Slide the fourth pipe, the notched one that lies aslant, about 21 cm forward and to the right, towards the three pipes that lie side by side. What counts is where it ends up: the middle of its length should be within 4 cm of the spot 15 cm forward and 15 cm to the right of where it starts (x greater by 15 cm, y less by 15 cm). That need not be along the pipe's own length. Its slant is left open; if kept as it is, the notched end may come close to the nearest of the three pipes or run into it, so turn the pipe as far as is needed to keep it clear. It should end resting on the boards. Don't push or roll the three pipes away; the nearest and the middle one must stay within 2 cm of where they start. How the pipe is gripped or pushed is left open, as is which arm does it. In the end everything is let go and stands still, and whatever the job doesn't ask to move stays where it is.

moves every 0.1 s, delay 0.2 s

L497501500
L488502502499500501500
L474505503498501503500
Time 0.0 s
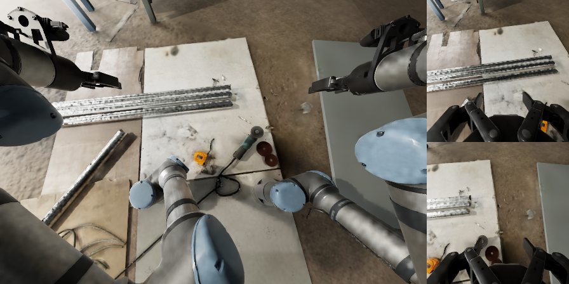C574 R595593324502589545600499498088 L410588327499587549600502498088

L457508505497502505500
L438511505495502507500
L419515503493503509500
L400520499491504510500
L384525492490505511500
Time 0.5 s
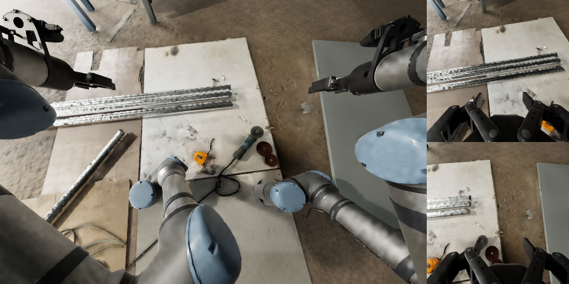C574 R595593324502589545600499498088 L399591328496589546600507497088

L369531482488506511500
L396525483491505508500
L388529472489506508500
L380535460488507507500
L404528465490505506500
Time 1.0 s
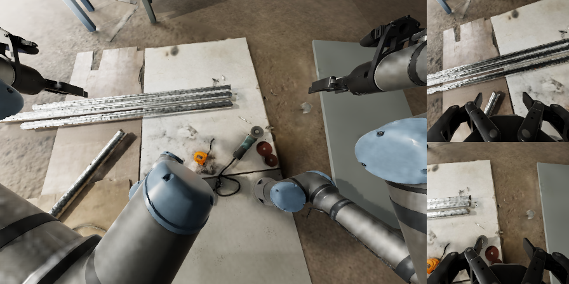C574 R595593324502589545600499498088 L366598325488592537598516491088

L391536451489506505500
L383543435487508505500
L405535444490506503500
L396543427488508503500
L392550410487509502500
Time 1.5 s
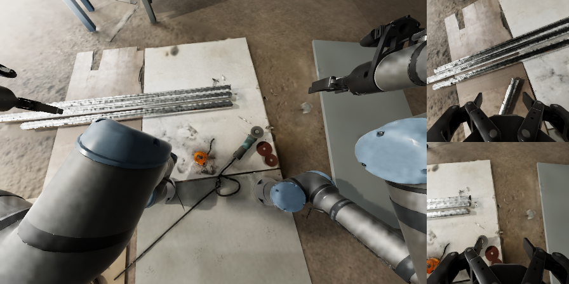C574 R595593324502589545600499498088 L332609312485595526596520482088

L414541424490507501500
L409549406489508500500
L436537428492506500500
L430546409491507499500
L428555391490509498500
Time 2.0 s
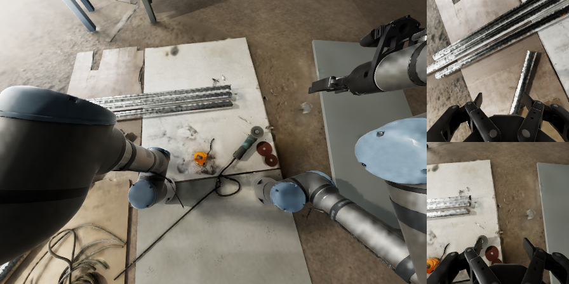C574 R595593324502589545600499498088 L304623288485597517594519472088

L443545408492507498500
L443553392491509497500
L448558381491509495500
L461547403493507496500
L465552392494508495500
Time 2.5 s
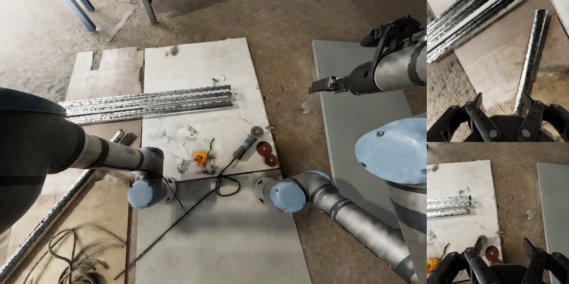C574 R595593324502589545600499498088 L285637259488599509592514463088

L472555388494508495500
L480544411496507496500
L484547405496507495500
L489547406496507495500
L493548405497507495500
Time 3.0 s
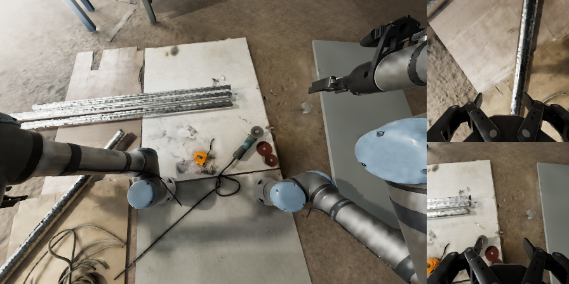C574 R595593324502589545600499498088 L276652229494600503589507455088

L497545411497507495500
L500539425498506496500
L501529444499504497500
L501519464499503498500
L501511479
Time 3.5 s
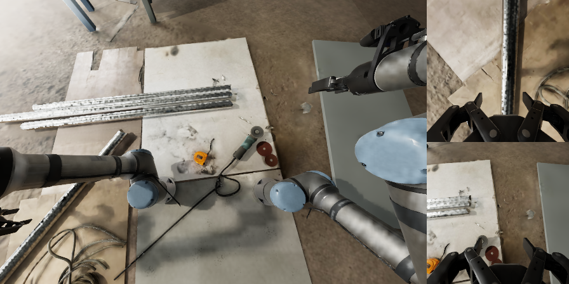C574 R595593324502589545600499498088 L274665205498600501586502449088

L500505489
L500502494
L500501497
hold
hold
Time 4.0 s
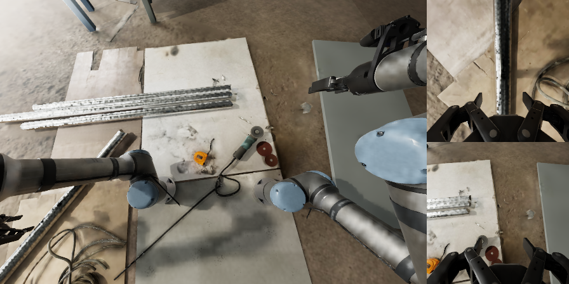C574 R595593324502589545600499498088 L274668198500600500585500447088

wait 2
L501506499
L502512498
L503518498
L504520498
L503522499
L502523499
L502524500
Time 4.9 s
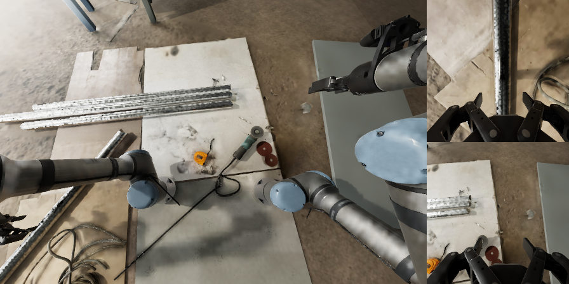C574 R595593324502589545600499498088 L275672197500600500585500447088

L501525500
L501525500
L501524500
L501522500
L501516500
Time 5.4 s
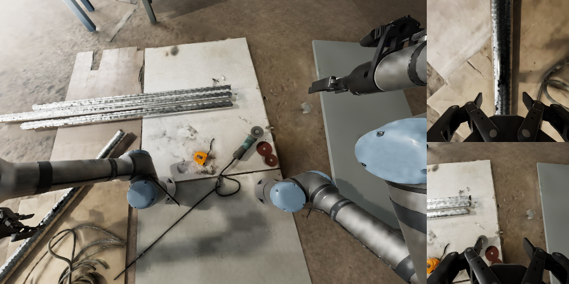C574 R595593324502589545600499498088 L275679197500600500585500447088

L501515500
L501514500
L501514501
L501513501
L501513501
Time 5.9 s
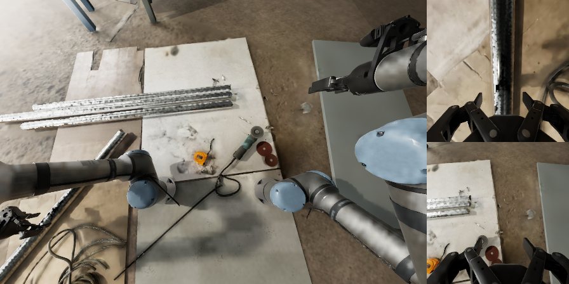C574 R595593324502589545600499498088 L275684197500600500585500447088

L501512501
L501511501
L500510501
L500509500
L500508500
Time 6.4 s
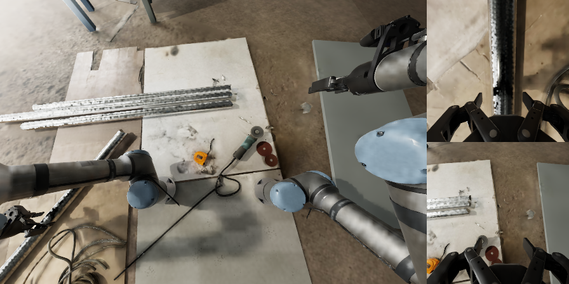C574 R595593324502589545600499498088 L275688197500600500585500447088

L500507501
L501507501
L501506501
L501506501
L501505501
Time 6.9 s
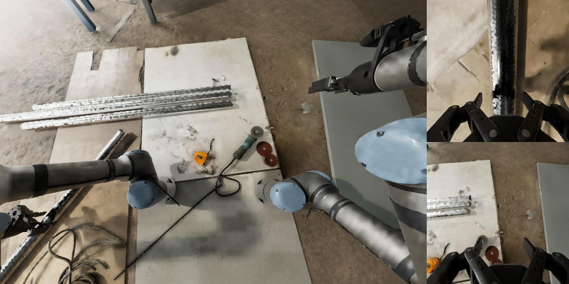C574 R595593324502589545600499498088 L275690197500600500585500447088

L501505501
L501505501
L500505501
L500505500
L500505500
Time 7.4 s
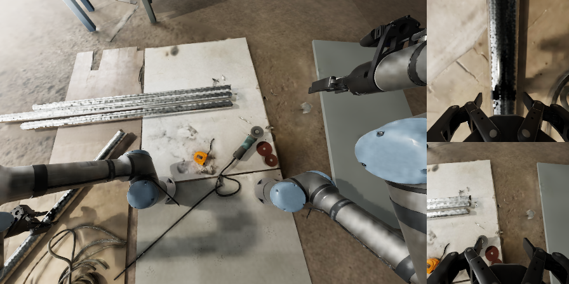C574 R595593324502589545600499498088 L275691197500600500585500447088

L500505500
L501504501
L501504501
L501503501500500499460
L501502501500500499460
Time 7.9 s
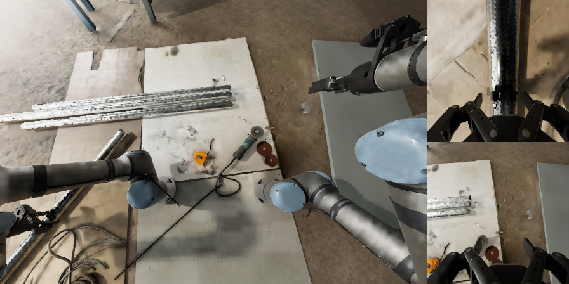C574 R595593324502589545600499498088 L275692197500600500585500447088

L501502501500500500460
hold
L500500501500500500460
L500500501500500500460
L500500501500500500460
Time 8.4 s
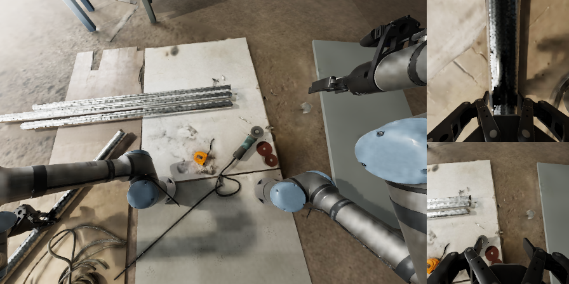C574 R595593324502589545600499498088 L275693197500600500585500447054

L500500501500500500460
L500500501500500500460
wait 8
L500497500
L500494500
L504492503
L507490505
L510490508500502500490
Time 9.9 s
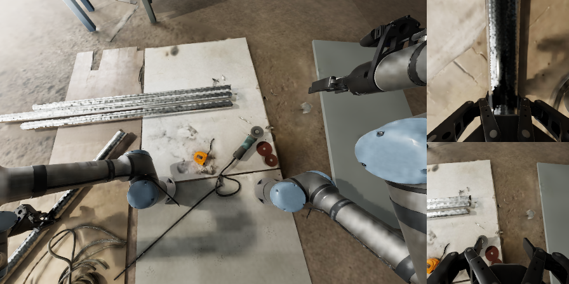C574 R595593324502589545600499498088 L276693197500600500585500447054

L513491510
L516493512500503500490
L517494514500503501490
L514495511500503501490
L514495511500503501490
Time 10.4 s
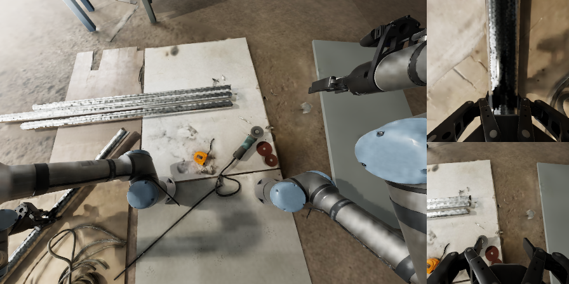C574 R595593324502589545600499498088 L280691201501600500584499446054

L514496511500503501490
L515496512500503501490
L516496513500503501490
L517496514500503501490
L518496514499503501490
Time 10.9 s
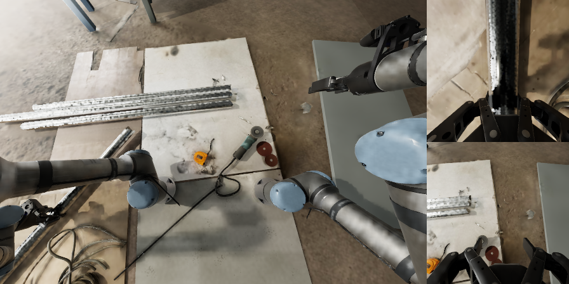C574 R595593324502589545600499498088 L285691204501600501582500443054

L515497512499503501490
L515497512499503501490
L515497512499503501490
L516497512500503501490
L517497513500503501490
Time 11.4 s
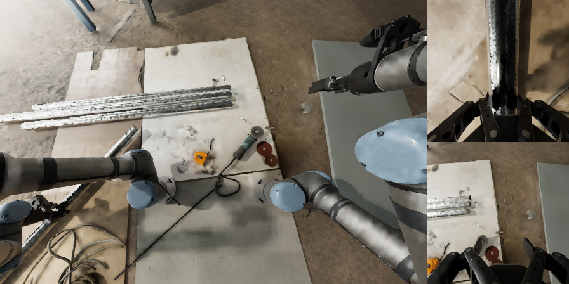C574 R595593324502589545600499498088 L290691209501600500581500441054

L517497513500503501490
L517497514500504501490
L516497513500503500490
L516497513500503500490
L517497513499503500490
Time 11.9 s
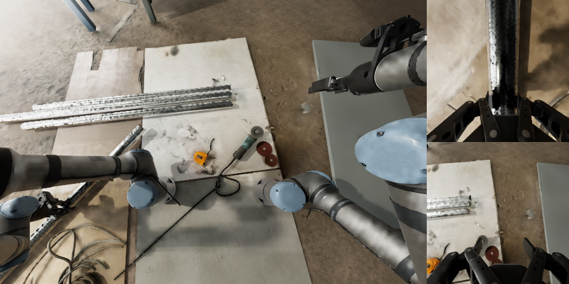C574 R595593324502589545600499498088 L295691213501600500579500439054

L517497513499503501490
L518497514499503501490
L518497514500503501490
L518497514500503501490
L516497513500503501490
